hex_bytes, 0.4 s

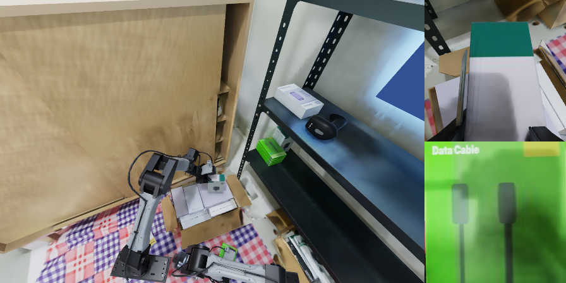R 113 1192 122, 14 91 39, 92 2 -38, 98. L 24 861 484, 76 65 -1, -1 0 -100, 38. Camera 1214, 2 74 67, 100 -3 0

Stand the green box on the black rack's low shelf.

8007F47FB80780D7F50007F68187F47ED7FE7E4AEE
